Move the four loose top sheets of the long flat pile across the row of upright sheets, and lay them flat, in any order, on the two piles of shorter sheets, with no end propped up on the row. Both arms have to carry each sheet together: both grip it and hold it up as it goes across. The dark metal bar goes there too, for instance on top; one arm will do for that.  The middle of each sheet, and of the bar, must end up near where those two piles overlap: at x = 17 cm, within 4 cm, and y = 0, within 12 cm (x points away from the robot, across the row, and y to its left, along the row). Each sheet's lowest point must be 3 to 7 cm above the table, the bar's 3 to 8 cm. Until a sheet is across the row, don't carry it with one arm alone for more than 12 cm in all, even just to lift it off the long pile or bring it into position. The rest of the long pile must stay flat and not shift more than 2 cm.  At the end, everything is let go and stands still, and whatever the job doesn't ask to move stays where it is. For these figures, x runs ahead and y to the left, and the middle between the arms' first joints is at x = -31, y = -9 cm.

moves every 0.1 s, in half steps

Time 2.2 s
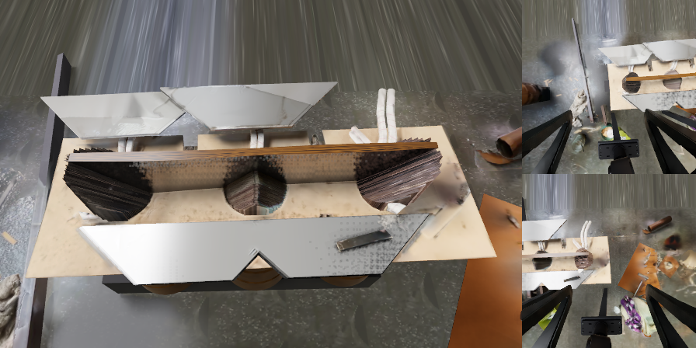C560 R588564309498589546600502501098 L413565304501590545600499499098

R487518497500484500500
R473534495500468497500
R461548493500454497492
R454540492507446498492
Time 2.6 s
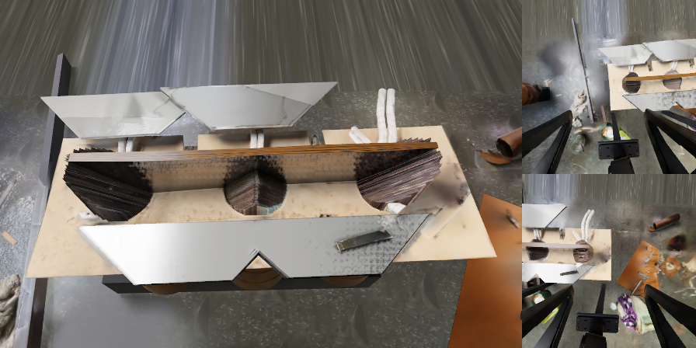C560 R586572308494591541599501512093 L413565304501590545600499499098

R449532495513440498492
R444530497514438499500
R443532499513436500494
R443534499513436500500
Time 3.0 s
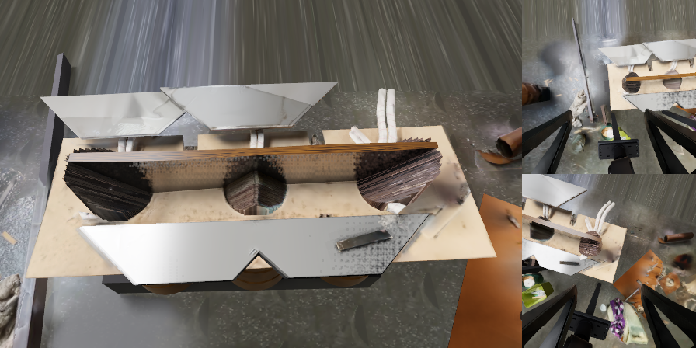C560 R580580306484591538593500538085 L413565304501590545600499499098

R443536496513436500494
R441534495513436500500
R441534495511436502494
R441536495511438502500
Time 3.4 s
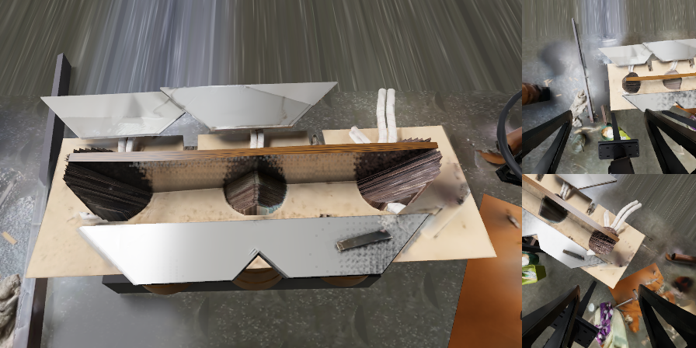C560 R573588305475591532578499562078 L413565304501590545600499499098

R441540495510438503494
R441546492509438502500
R441548492507438504493
R438554492506438502495
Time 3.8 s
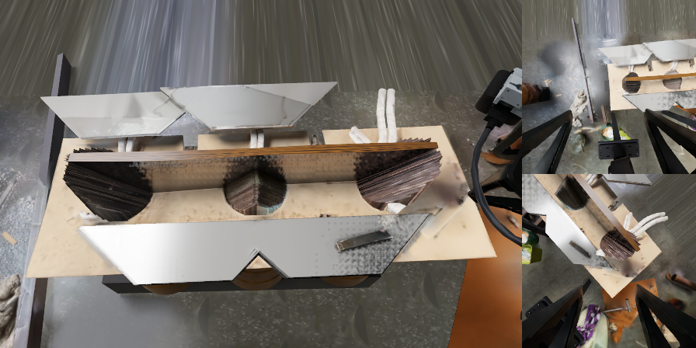C560 R566596303468591526558497581070 L413565304501590545600499499098

R438558492505438504493
R437560491505438504495
R438562489503440505493
R437562488502440504495
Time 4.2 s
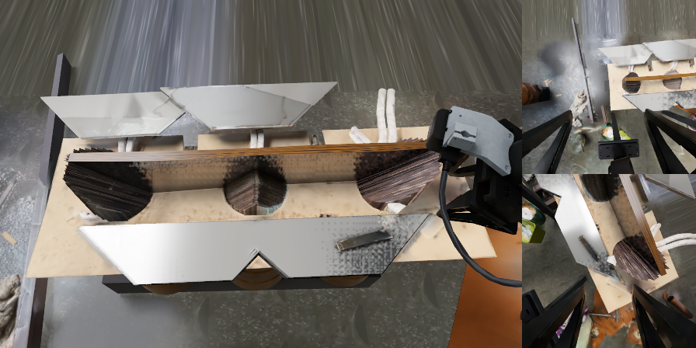C560 R558607302464592516533497594061 L413565304501590545600499499098

R435564487502440504493
R435564487502440504495
R452542488502456507500
R457538489502460507495
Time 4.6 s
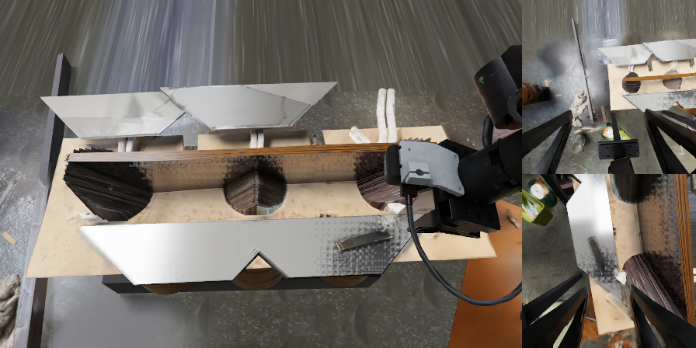C560 R551616301462592507508496600055 L413565304501590545600499499098

R461536487502464507495
R457542482498462506500
R466532481495472506500
R470524482496474507494
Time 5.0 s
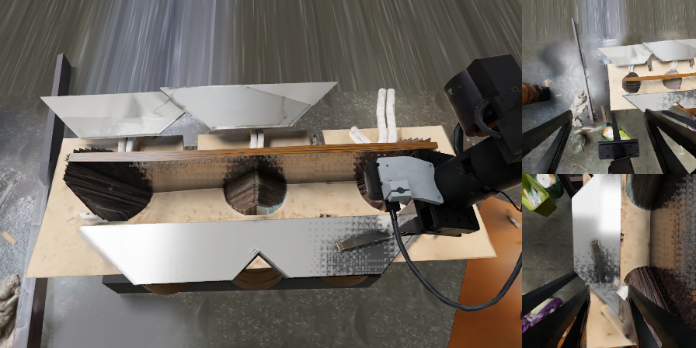C560 R547622301462593503494495600050 L413565304501590545600499499098

R470520482496478507494
R471522478495478506500
R473524477493480505500
R477522478493480505500
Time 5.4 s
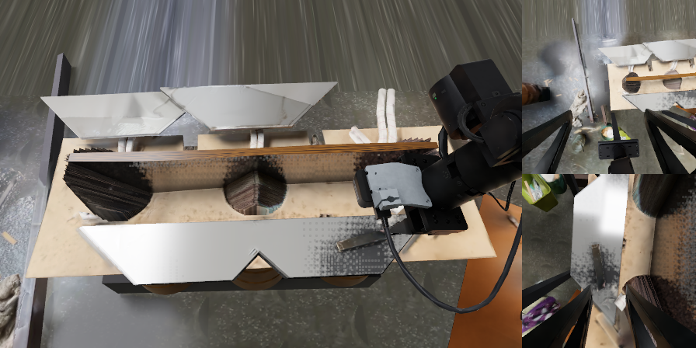C560 R545624301462593501486493599046 L413565304501590545600499499098

R479520479493482505500
R480520477492482506500
R480518477492484506500
R483514477490486505500
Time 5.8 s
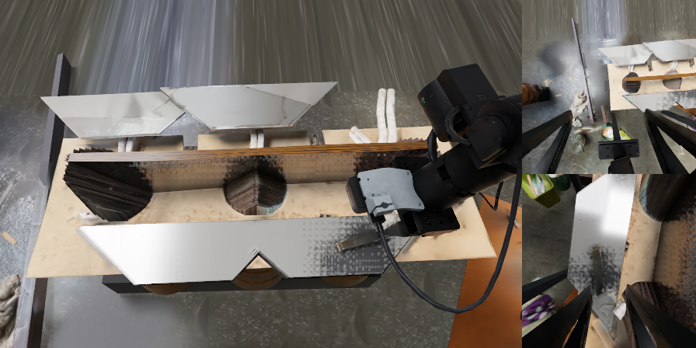C560 R543626301463593499480493598046 L413565304501590545600499499098

R485510477490490505500
R488506477492492506500
R488504480492494506500
R488504477492494506500
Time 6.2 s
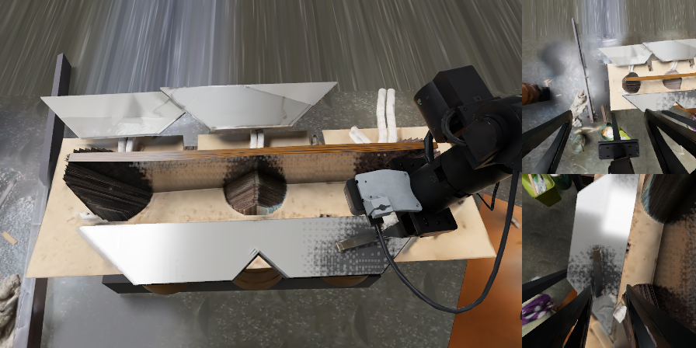C560 R543627301462593499478493597046 L413565304501590545600499499098

R488504477490494505500
R490504478490496505500
R493502484492496503500
R499502486493498502500
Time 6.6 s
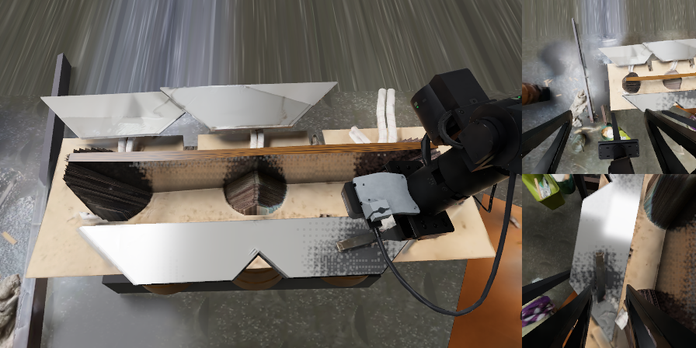C560 R541627300460592496476494597046 L413565304501590545600499499098

R502502489
R503502490
R505502491
R504502493
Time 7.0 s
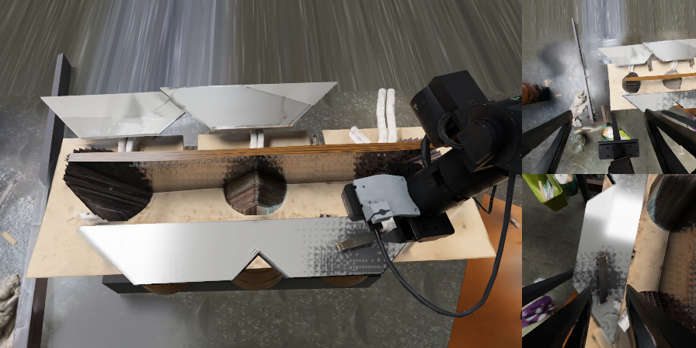C560 R541627298460591494476495597046 L413565304501590545600499499098

R503502497
hold
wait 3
R501510498
R500518494501502498500
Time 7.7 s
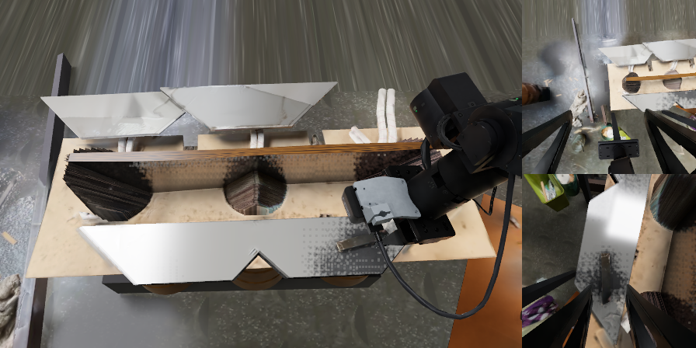C560 R542628297460591493476497597046 L413565304501590545600499499098

R500522494
R496520505506504500500
R493516515509504502500
R494518516509504502500
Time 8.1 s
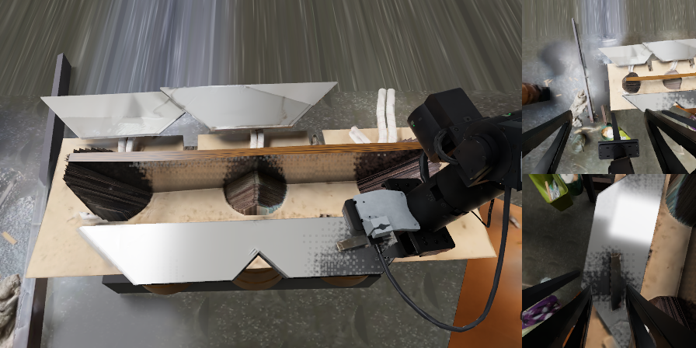C560 R542631294461592490476500597046 L413565304501590545600499499098

R493512518509504502500
R493512518509504502500
R493512518510504501500
R493512518509504502500
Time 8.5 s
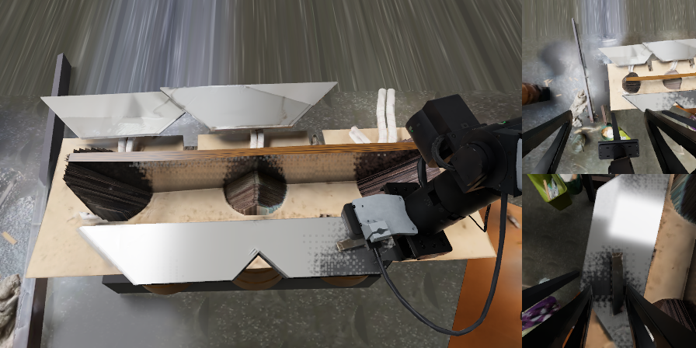C560 R542634294461592491476499597046 L413565304501590545600499499098

R493508518507502501488
R493504520509502502488
R494500519509504502494
R494500519509504502500
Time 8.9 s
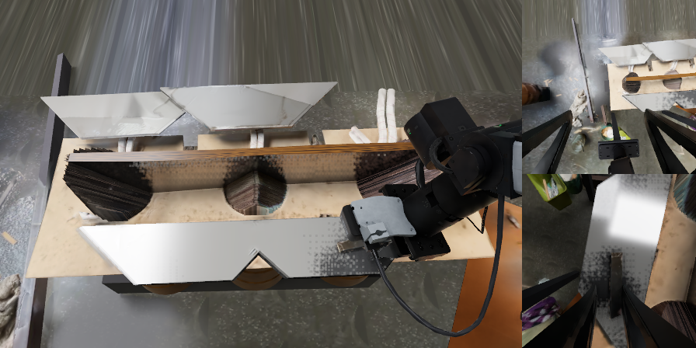C560 R542634294461592491476499597034 L413565304501590545600499499098

R494500516507502501500
R494498516507502501500
R497498513506502500473
R497500510506502500473
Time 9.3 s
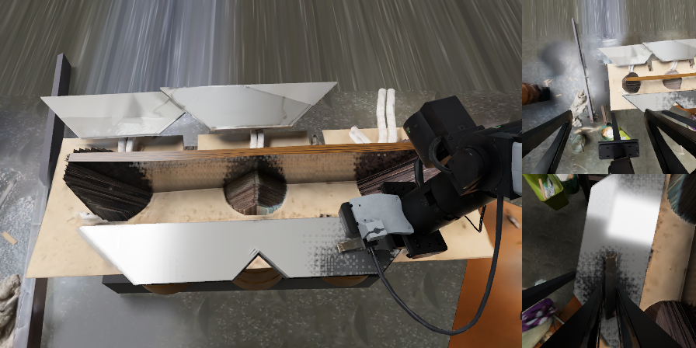C560 R541634296460591494477497597017 L413565304501590545600499499098

R499500507503502500487
R502500501501500498494
R504500498500500497494
R504500498500500497494
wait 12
R502474489
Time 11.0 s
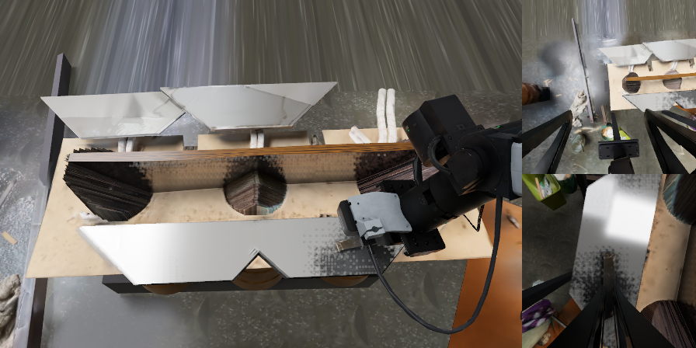C560 R541634296460592495477495597014 L413565304501590545600499499098

R501446477500500500490
R519434472499516502490
R533428473499532507490
R549446479496544507490
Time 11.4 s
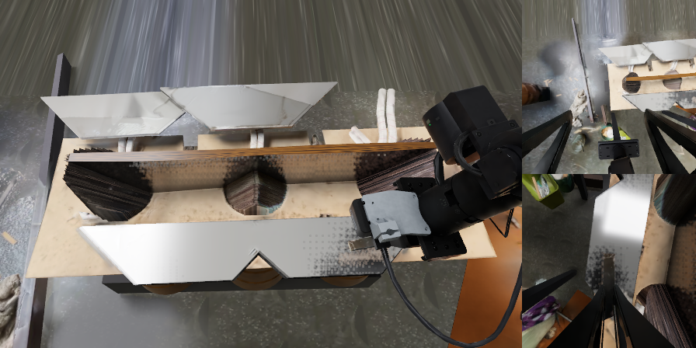C560 R545625293462592501484492598014 L413565304501590545600499499098

R559468477491552508490
R558486481488552508490
R553492487489552509490
R550492500494552510490
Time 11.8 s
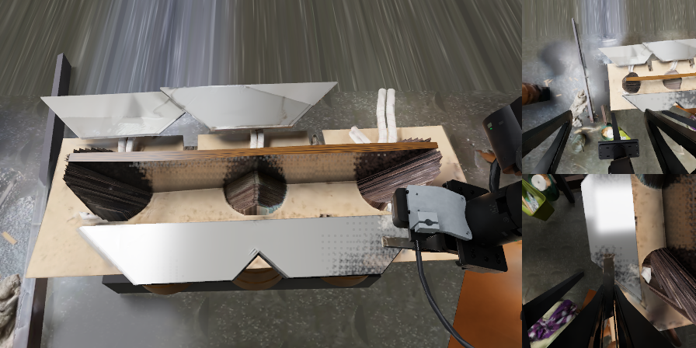C560 R556623291463592508510495599014 L413565304501590545600499499098

R546494508497552510490
R545496518498552509490
R544498522498550509490
R544500532501552508490
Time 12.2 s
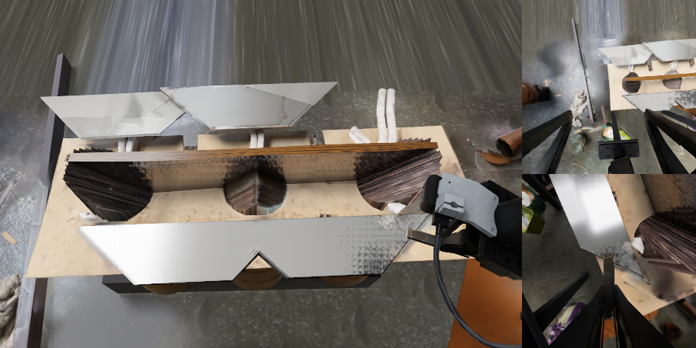C560 R564623292466593514536499593014 L413565304501590545600499499098

R543500539503552508490
R543502545506552508490
R544500553509552508490
R544506556509554508490
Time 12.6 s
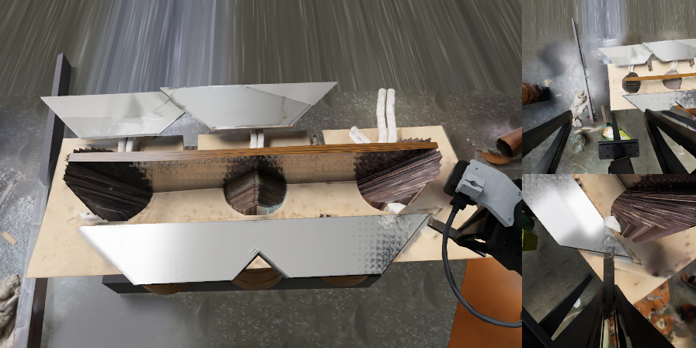C560 R572624295470593521559501581014 L413565304501590545600499499098

R546514557509554508490
R538528554508546507490
R531534550508538507490
R522532548510530506490
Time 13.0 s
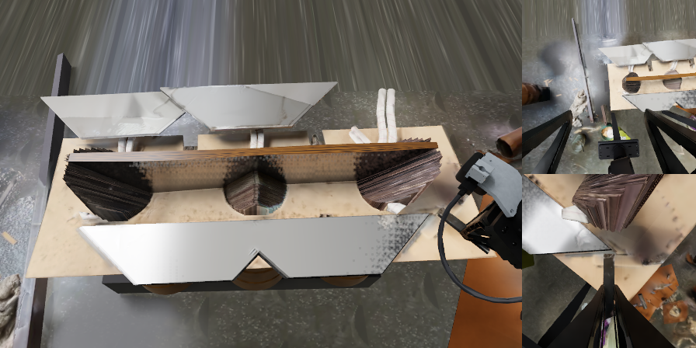C560 R577629298475594524574503567014 L413565304501590545600499499098

R521526547512526505490
R516514543515520505490
R512512539515514505490
R507512535513508506490
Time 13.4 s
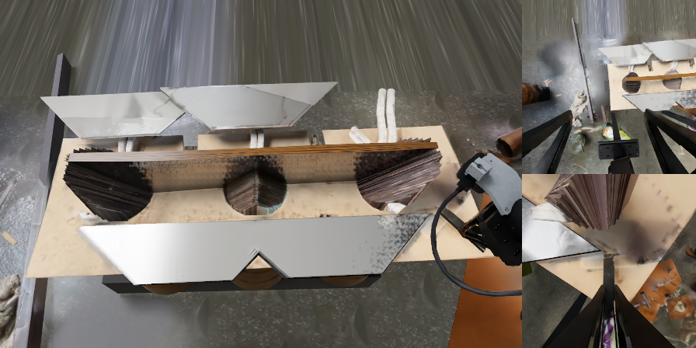C560 R578632300477594527579502561014 L413565304501590545600499499098

R505516531512506505490
R505516528512504505490
R505516528512504505490
R505514528512504505490
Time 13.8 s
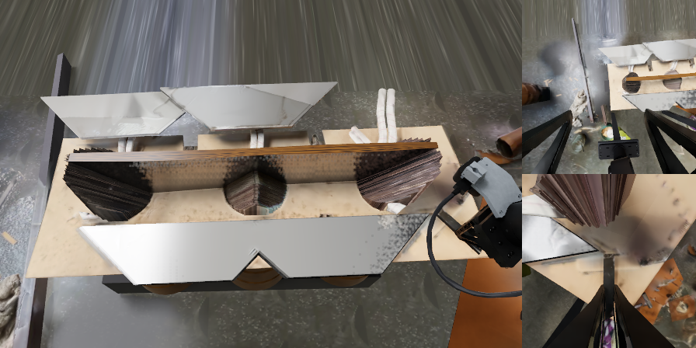C560 R579636301477594527580502560014 L413565304501590545600499499098

R505508528512504505490
R505502528512504505490
R505502525512504505490
R503502524509504505490
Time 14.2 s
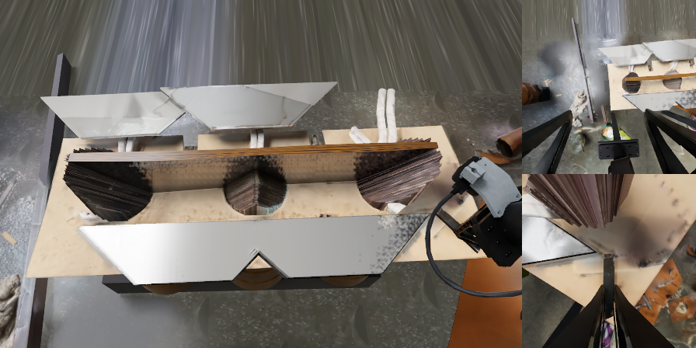C560 R579636301477593528580501560014 L413565304501590545600499499098

R503502521509504505490
R503500521509504505490
R502500520509504505490
R498500514507502504490
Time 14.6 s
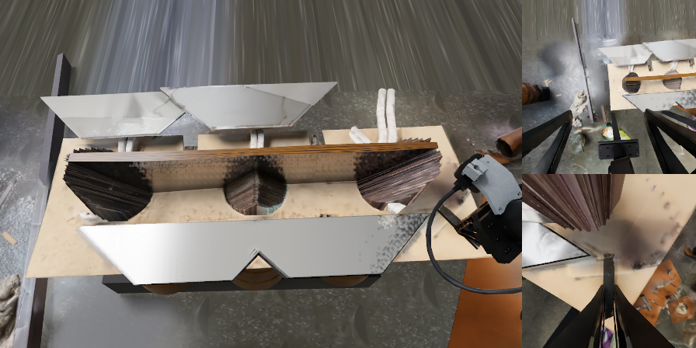C560 R580636303478592531581500558014 L413565304501590545600499499098

R496500507
R496498505
R496498502
R494498500
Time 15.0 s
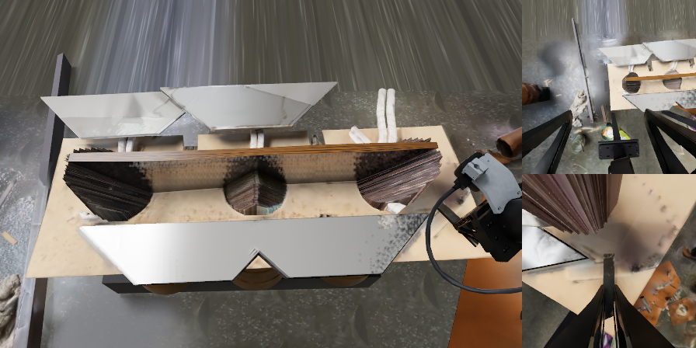C560 R580637304477592532581500558014 L413565304501590545600499499098

R497498500
hold
hold
hold
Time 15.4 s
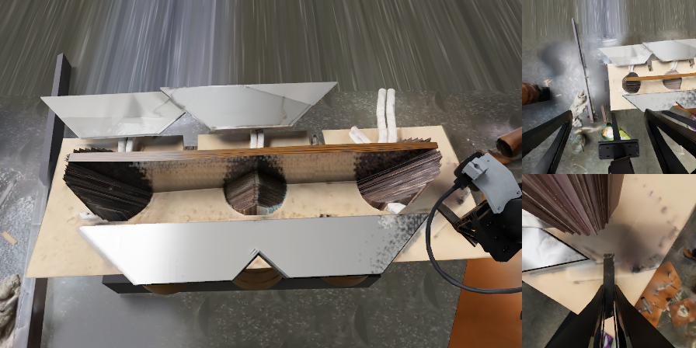C560 R579637304476592532581501558014 L413565304501590545600499499098

hold
R500498500500498500533
R500498500500498500533
R500498500500500500522
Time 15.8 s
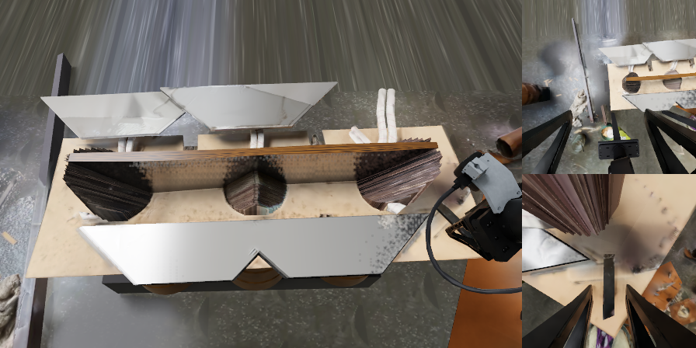C560 R579636304476591532581501558045 L413565304501590545600499499098

hold
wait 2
R501478498498496499500 L518522500496514502495
R501456496497492497500 L538542498492528506495
R501444496497486495500 L551560499488540508492
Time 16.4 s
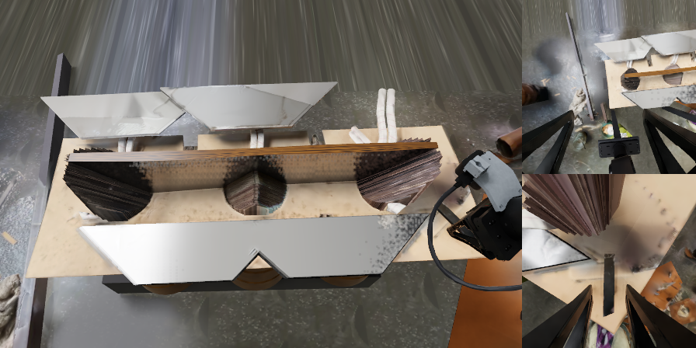C560 R579634305476592532581501559045 L416570303504592539600499492092

R498438493497482492500 L555556500491548511494
R486448483492476491500 L551550502495548512492
R475458474488472490500 L553552503497550513495
R462464470486466485500 L553554503497550513492
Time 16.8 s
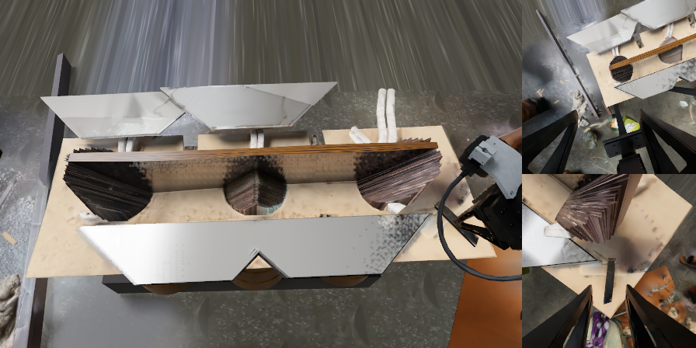C560 R577627305475593528574500567045 L426581302510595530595500468082

R454464468486462483500 L553554503495550512494
R447466470487462481500 L551554505495550512492
R444466470488462480500 L551558505494550510495
R444470470487462478500 L550566506491550511492
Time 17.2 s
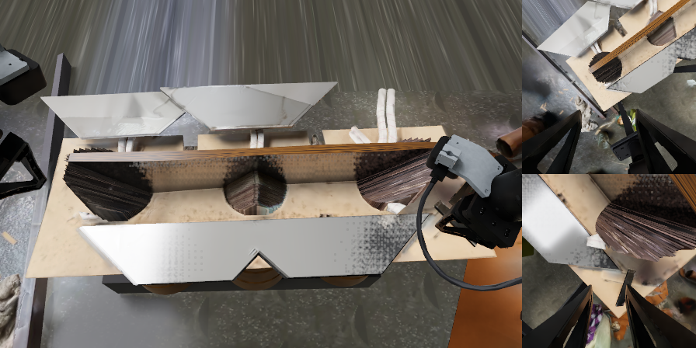C560 R566623302475595518559500581045 L435589302513597523584501445072

R444472473487462478500 L550568506490550512494
R449480477487464478500 L551566505490550512492
R451490477484466479500 L553566503490550512495
R456502481483468477500 L551566502490550512492
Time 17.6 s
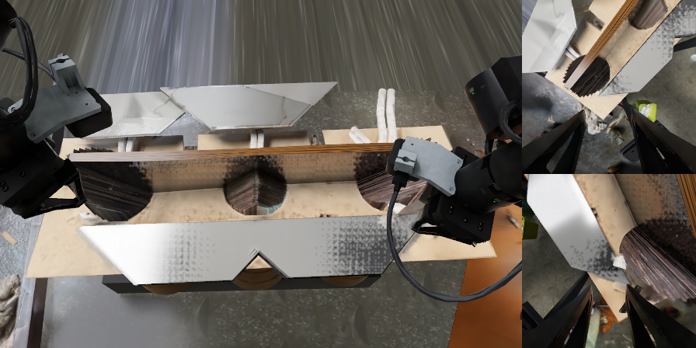C560 R555619300478597510542500591045 L444600302513598512567500426062

R459506486484468476500 L550568500490550512494
R460510495485468477495 L548570499490550512492
R460514497488466477495 L549570498488550511495
R461520503488466477494 L548570496488550511492
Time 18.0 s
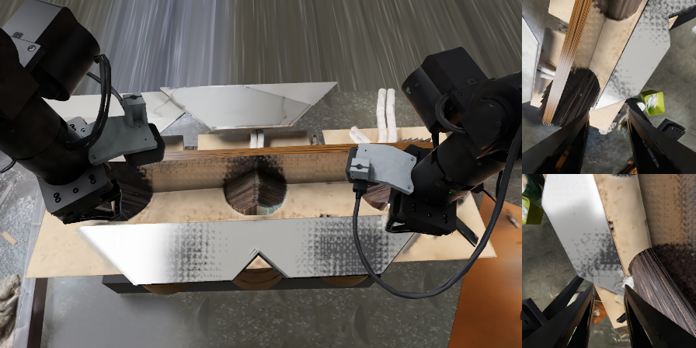C560 R546622301484599501526503596040 L453610302511599503547498412052

R459522505488464477500 L548570496488550511494
R462522507490466478495 L545566494488548511492
R469520505490468481500 L539558494488544511495
R477516502490472481500 L531546495489538509500
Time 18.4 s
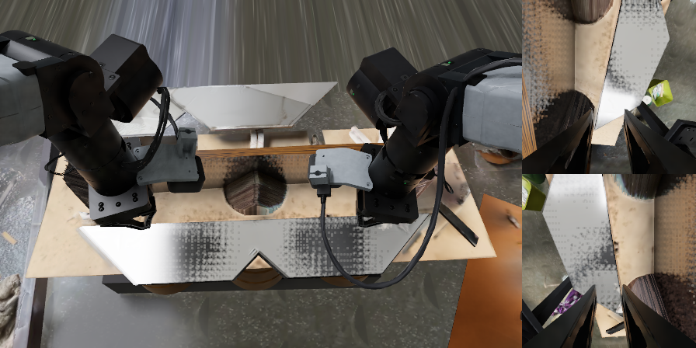C560 R537626304489599495512506599035 L461621301507600495526493404043

R493510496493480484500 L517526499495526506500
R495506493493482484500 L516516503498522506494
R498506490493484484500 L516510506499520504494
R495506493493484484500 L519514503496520505500
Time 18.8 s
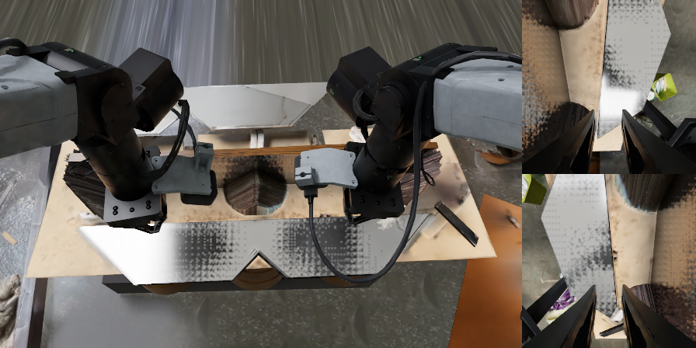C560 R534627305492599494506507600035 L463625301504600492517492402037

R498508490493484484500 L516516500496518505500
R501506490492486485500 L513512500496516505500
R501506490492486485500 L513512500496516505500
R501506490492486485500 L514512502496516505500
